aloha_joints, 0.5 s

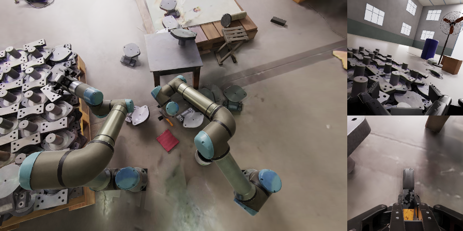R joints 132 -34 47 57 91 5, 452 208 29, 27 21 -94, 62 -79 0, 23. L joints 93 -87 120 -200 -33 158, 490 769 444, 48 87 -11, 87 -45 20, 88. Camera -25 115 1107, 41 2 -91, 2 -100 -2
[1.629, -1.526, 2.088, -3.492, -0.572, 2.763, 1.00, 2.308, -0.594, 0.822, 0.996, 1.588, 0.084, 0.26]

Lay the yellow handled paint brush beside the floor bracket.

[1.629, -1.526, 2.088, -3.492, -0.572, 2.763, 1.00, 2.308, -0.590, 0.827, 0.986, 1.588, 0.084, 0.00]
